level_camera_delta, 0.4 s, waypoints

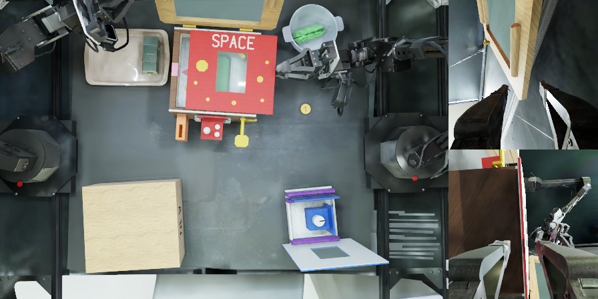R 141 753 201, -97 3 -23, -4 -100 6, 28. L -161 606 327, 92 -16 37, -32 28 91, 35. Camera 886, 2 100 3, 100 -2 0

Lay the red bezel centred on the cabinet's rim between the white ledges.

R531499524476544471506 L500500500500500500501
